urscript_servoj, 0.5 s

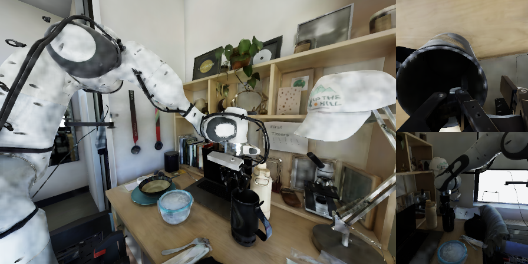R joints -6 21 -15 -108 7 129 -25, 595 -207 169, 1 1 -100, 0 100 1, 45. Camera 165 -481 483, 65 75 -13, 76 -65 0
servoj([-0.0971, 0.3748, -0.2611, -1.8801, 0.1196, 2.2436, -0.4390])
rq_move(124)

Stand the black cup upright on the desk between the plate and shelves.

servoj([-0.0947, 0.3841, -0.2625, -1.8702, 0.1125, 2.2388, -0.4328])
rq_move(249)
